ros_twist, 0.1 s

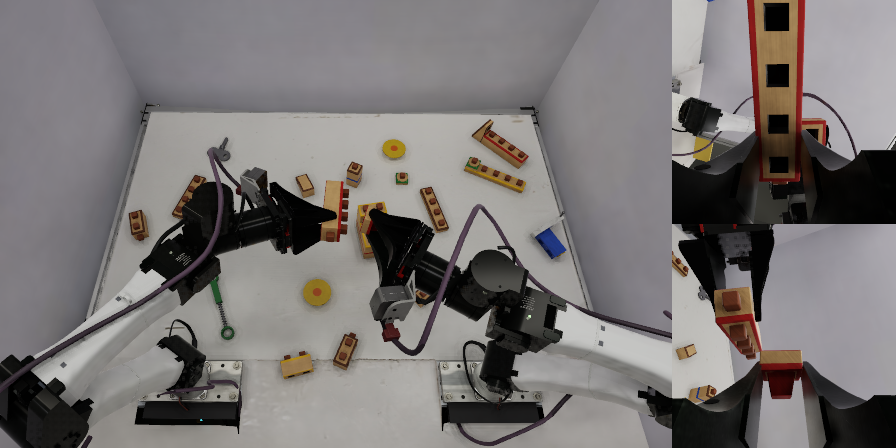R 173 -46 361, 49 87 3, 27 -18 95, 31. L 199 32 323, 42 -89 -19, 32 -5 95, 32. Camera -167 21 965, 49 -1 -87, 0 -100 1

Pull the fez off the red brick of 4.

right_twist: {linear: {x: -0.021, y: 0.017, z: -0.006}, angular: {x: 0.00, y: 0.00, z: 0.23}}
right_gripper: {position: 0.000}
left_twist: {linear: {x: -0.021, y: 0.007, z: 0.002}, angular: {x: -0.04, y: 0.02, z: -0.14}}
left_gripper: {position: 0.000}
